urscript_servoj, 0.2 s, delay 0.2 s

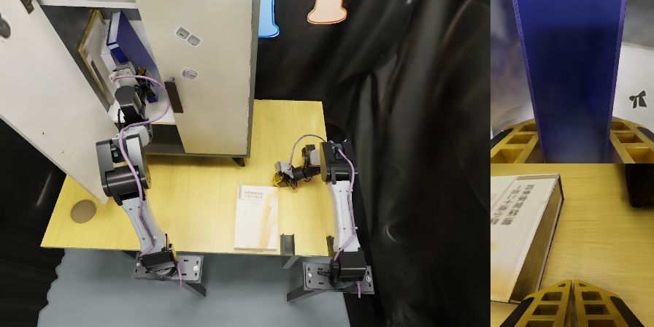R joints 5 167 101 -30 -59 -94, 397 -84 20, -14 85 -51, 99 12 -6, 1. L joints 17 117 71 49 6 -13, 570 416 439, 98 19 6, 17 -96 22, 33. Camera -130 30 1160, 47 1 -88, 6 -100 2
servoj([0.0824, 2.9231, 1.7610, -0.5304, -1.0302, -1.6413]) # right
rq_move(251) # right
servoj([0.2962, 2.0339, 1.2373, 0.8584, 0.1089, -0.2283]) # left
rq_move(167) # left

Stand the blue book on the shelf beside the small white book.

servoj([0.0928, 2.9281, 1.7705, -0.5318, -1.0567, -1.6347]) # right
rq_move(252) # right
servoj([0.3099, 2.0773, 1.2814, 0.9206, 0.0814, -0.2163]) # left
rq_move(255) # left
